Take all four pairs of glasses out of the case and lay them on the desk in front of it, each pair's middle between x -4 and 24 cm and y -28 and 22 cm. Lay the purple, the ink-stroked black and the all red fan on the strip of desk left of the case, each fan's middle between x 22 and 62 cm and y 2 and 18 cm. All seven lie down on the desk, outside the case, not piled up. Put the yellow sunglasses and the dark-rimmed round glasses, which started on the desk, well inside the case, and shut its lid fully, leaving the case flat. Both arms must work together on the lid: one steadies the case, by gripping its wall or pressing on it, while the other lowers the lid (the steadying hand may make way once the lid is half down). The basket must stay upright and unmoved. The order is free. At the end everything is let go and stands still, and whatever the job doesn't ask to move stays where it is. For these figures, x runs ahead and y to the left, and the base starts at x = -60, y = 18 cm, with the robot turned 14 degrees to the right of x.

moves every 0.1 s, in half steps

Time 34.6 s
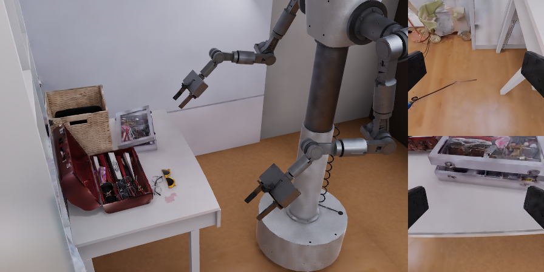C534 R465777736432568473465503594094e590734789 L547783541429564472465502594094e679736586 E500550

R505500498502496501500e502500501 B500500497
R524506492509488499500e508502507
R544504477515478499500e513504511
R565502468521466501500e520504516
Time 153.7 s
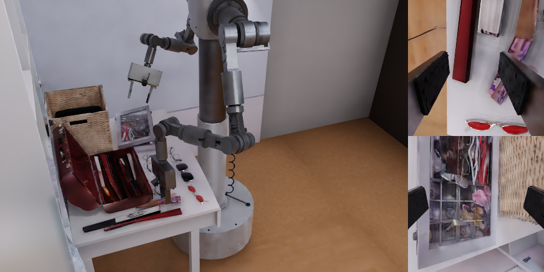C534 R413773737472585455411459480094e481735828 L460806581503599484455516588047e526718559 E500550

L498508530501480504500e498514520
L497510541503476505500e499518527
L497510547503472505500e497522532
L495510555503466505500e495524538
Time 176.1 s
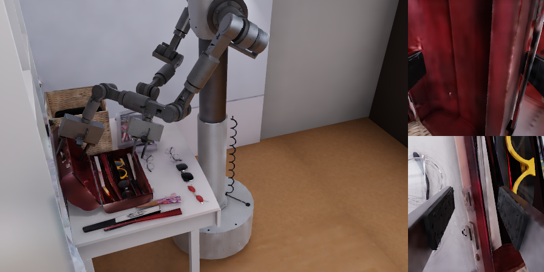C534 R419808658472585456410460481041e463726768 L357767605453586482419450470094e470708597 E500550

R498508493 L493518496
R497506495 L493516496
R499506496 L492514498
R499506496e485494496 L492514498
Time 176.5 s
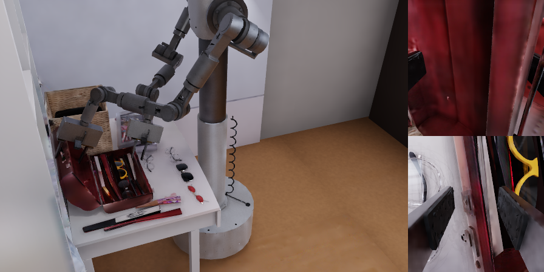C534 R419810657472585455410460481041e463726766 L355770604453586482419449470094e469707598 E500550

R499504498e484496500 L496508499
R498502499500500500467 L496508499
R500500500500500500467 L496510499
R500500500500500500486 L496510499
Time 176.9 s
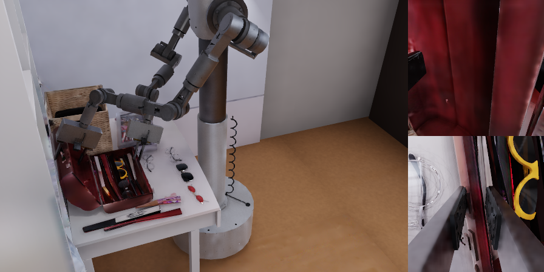C534 R418810656472585455410460481017e461725766 L354771603453586482419449470094e468707598 E500550

R500500500500500500492 L496508499
R500500500500500500492 L496508499
R501500498500500500492 L496508499
L498506499
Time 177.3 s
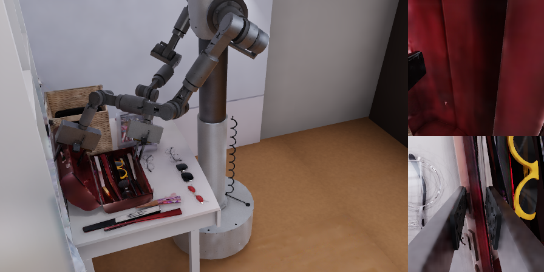C534 R418810656472585455410460481017e461725766 L353773603453586482419449470094e468706599 E500550

L498506499
L498506499
L496506499
L496506499
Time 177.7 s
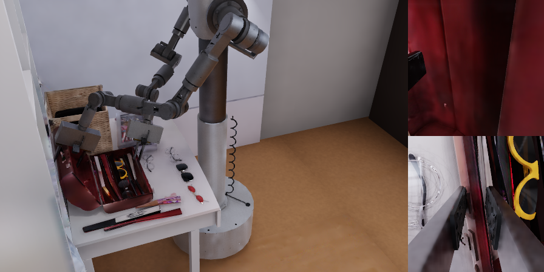C534 R418810656472585455410460481017e461725766 L353774603452586482419449470094e467706599 E500550

L498506499e496494491
L498506499e496494491
L499506498
L498508499
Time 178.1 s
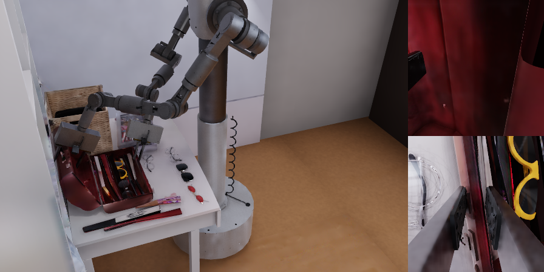C534 R418810656472585455410460481017e461725766 L352775603452586482420449469094e467705598 E500550

L498506499
hold
hold
hold
hold
